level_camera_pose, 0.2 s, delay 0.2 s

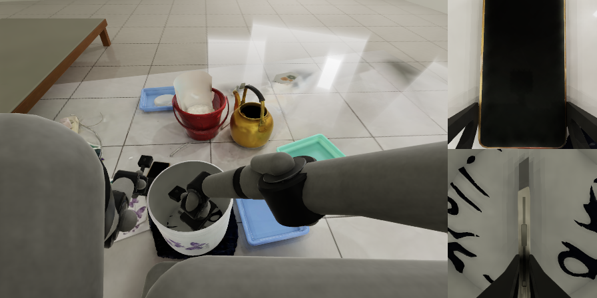R -77 702 334, -14 99 9, 59 1 81, 9. L -278 737 492, 5 87 50, 99 1 -13, 78. Base. Camera 754, 1 72 69, 100 -2 0
R481675334486599509559501581009 L431684373505587550599501487078 B500500500

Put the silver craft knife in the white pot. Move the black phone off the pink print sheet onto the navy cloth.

R481675334486599509559501581035 L431684373506586550599501488090
